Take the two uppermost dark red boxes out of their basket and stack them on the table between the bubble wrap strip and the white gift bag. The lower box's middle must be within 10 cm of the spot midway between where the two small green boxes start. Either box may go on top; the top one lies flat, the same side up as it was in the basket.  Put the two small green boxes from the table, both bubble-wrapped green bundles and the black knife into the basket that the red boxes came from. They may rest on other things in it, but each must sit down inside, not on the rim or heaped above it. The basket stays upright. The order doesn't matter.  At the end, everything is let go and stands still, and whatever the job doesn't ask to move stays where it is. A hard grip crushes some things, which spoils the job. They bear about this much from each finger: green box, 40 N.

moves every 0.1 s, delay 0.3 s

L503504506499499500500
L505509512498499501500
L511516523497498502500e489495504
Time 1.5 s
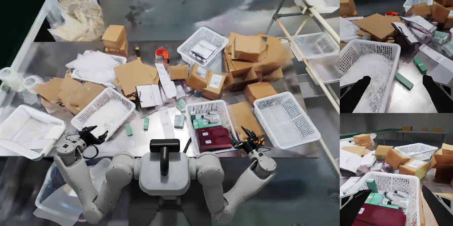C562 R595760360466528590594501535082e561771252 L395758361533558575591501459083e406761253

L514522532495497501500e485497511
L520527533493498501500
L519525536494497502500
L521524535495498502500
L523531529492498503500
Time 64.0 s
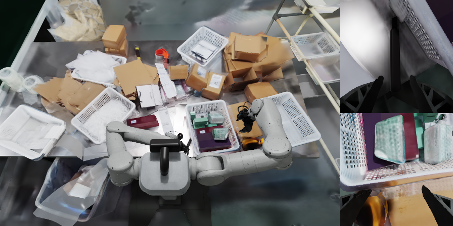C562 R608785374480598499498501600082e608690304 L519814346535593514587474459045e418750351

L502505499501500500500
L504511499
L508524499500499500500
L511532502
L509530501
L508523501
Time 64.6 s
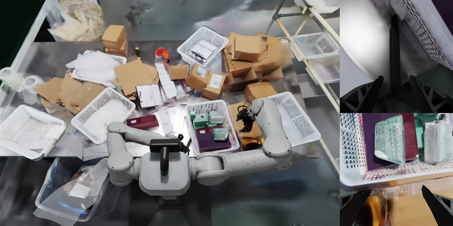C562 R608785374480598499498501600082e608690304 L520818346535593515587474459045e420752350

L506515501
L504509500
L502505500500500500493
L501503499500500500493
L501502499500500500487
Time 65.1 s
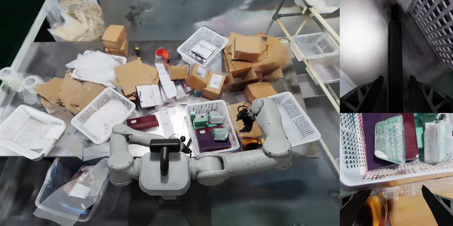C562 R608785374480598499498501600082e608690304 L524829347534593515588474459045e424756349

L501502499500500500490
L501501500500500500466
L500501500500500500470
L500501500500500500478
L500501500500500500478
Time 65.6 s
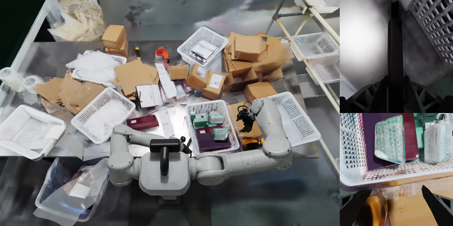C562 R608785374480598499498501600082e608690304 L524830347534593515588475459026e424757348

L500500500500500500478
hold
L497496499
L495492498
L488483498
L484477499
L478470498500497499490
L474464496500495500490
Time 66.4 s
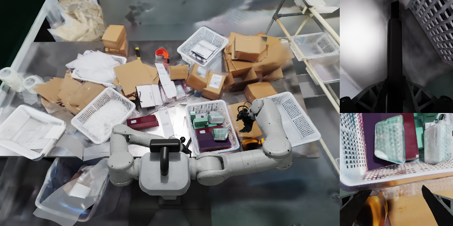C562 R608785374480598499498501600082e608690304 L522829346534593515588475459023e423756348

L481455497501491500490
L491447498501488499490
L512450499501488499490
L530455503501487499490
L545464505501488498490e561463537
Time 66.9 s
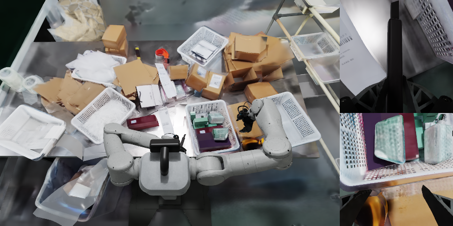C562 R608785374480598499498501600082e608690304 L512811344531593518592475470023e417750350

L549470511503489499490e564450533
L555476518504488500490
L562481519503487500490
L555499517501489500490e558480499
L546512518501491500490e545490494
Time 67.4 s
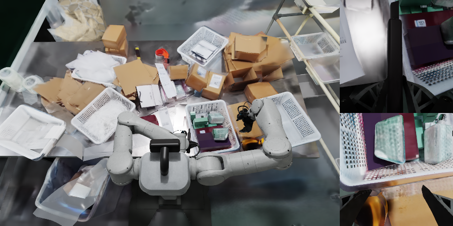C562 R608785374480598499498501600082e608690304 L529793347526593526597474495023e440738361

L528525517501494501490
L517531512500497500490
L508536510
L507535509e507506496
L506529507e507502497
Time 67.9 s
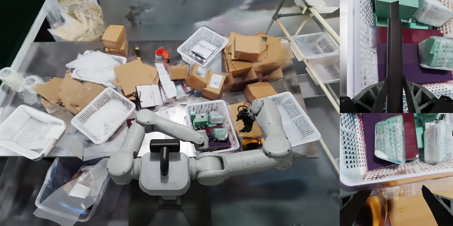C562 R608785374480598499498501600082e608690304 L552798356521592532596474511023e463732360

L504522509
L503515504
L502509501
L502503500500501500514
L501501500500501500510
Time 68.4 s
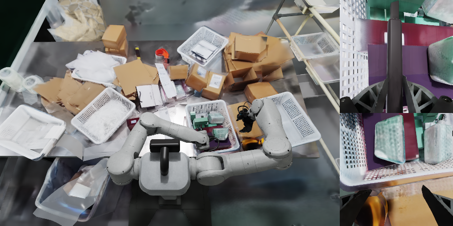C562 R608785374480598499498501600082e608690304 L555813361521593531596474512023e466737358

L501499499500500500507
hold
hold
hold
hold
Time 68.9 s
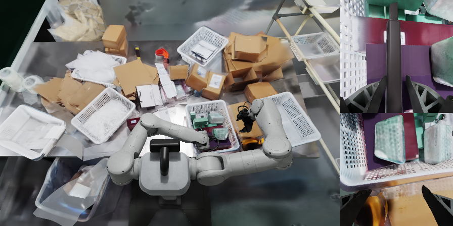C562 R608785374480598499498501600082e608690304 L555815361521593531596474511033e466738357

L498493498
L497486495
L496479494
L495475493
L487473498500501499500
L479472503499502499500e476475513
L471473510498502499500e467472514
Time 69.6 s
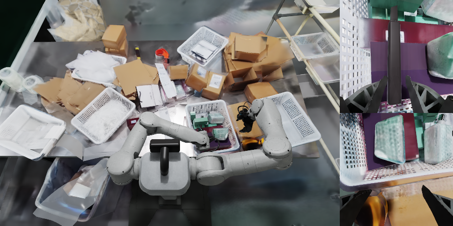C562 R608785374480598499498501600082e608690304 L554808358520593531596475512033e465735359

L470472515499503498500
L466472515499503497505
L463471515498503497505
L455466518496505496509
L447461521495506495507
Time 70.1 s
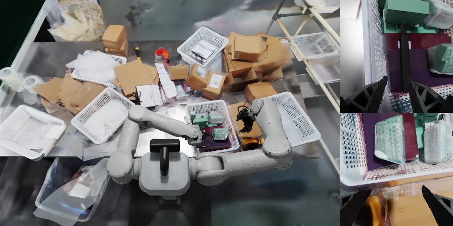C562 R608785374480598499498501600082e608690304 L542795360524593527596473508033e450725363

L444465524496504496508
L445470523497503496505
L458489518498501497505
L470506514499500498500e469513483
L485517504e486518490
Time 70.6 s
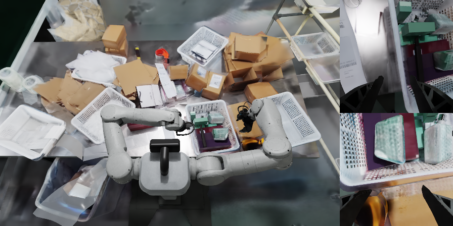C562 R608785374480598499498501600082e608690304 L515777369533593515594467498047e418720360

L495521500
L500513497
L499505498
hold
hold
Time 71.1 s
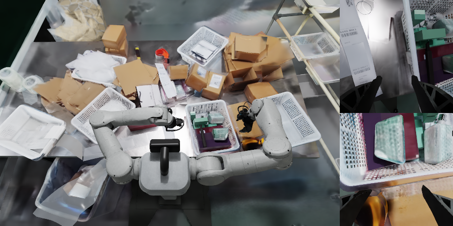C562 R608785374480598499498501600082e608690304 L508782373534593514594466498049e407724355

hold
hold
hold
hold
hold
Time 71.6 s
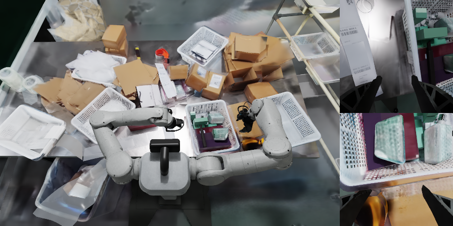C562 R608785374480598499498501600082e608690304 L508783373534593514594466498049e407724355

hold
hold
hold
hold
hold
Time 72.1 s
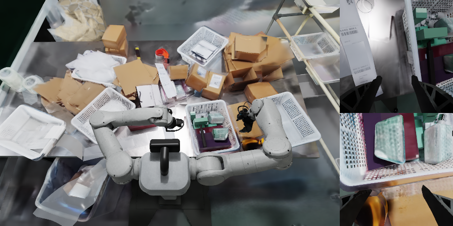C562 R608785374480598499498501600082e608690304 L508783373534593514594466498049e407724354

done
